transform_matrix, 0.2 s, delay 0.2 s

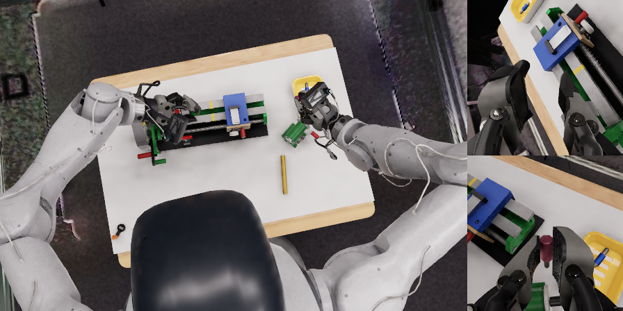R 445 -292 171, 74 50 -45, 52 -85 -8, 11. L 453 -7 213, -9 -84 -53, -63 46 -62, 24. Camera 155 -49 1361, 14 -3 -99, -20 -98 0
right matrix: 0.424 0.522 0.740 0.445 0.173 -0.849 0.499 -0.292 0.889 -0.084 -0.450 0.171; gripper: 0.011
left matrix: -0.767 -0.635 -0.088 0.453 -0.283 0.459 -0.842 -0.007 0.575 -0.621 -0.532 0.213; gripper: 0.024

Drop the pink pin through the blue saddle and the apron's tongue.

right matrix: 0.240 0.607 0.758 0.433 0.112 -0.793 0.599 -0.229 0.964 -0.059 -0.259 0.165; gripper: 0.000
left matrix: -0.767 -0.635 -0.088 0.453 -0.283 0.458 -0.843 -0.007 0.575 -0.622 -0.531 0.212; gripper: 0.025
